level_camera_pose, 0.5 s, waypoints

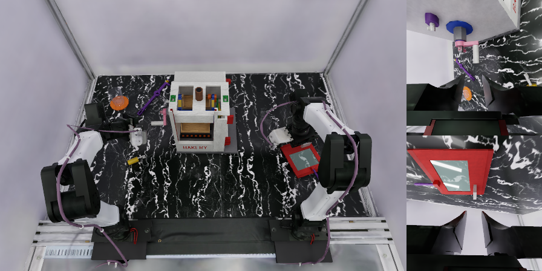R 387 862 513, 24 97 8, -33 1 94, 34. L -252 817 547, 71 50 49, -3 72 -69, 43. Camera 959, -1 86 52, 100 1 0
R597716378524597508467501594034 L437704387571550549497572431043

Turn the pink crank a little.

R597716378524597508467501594035 L442708392570549552500572431042
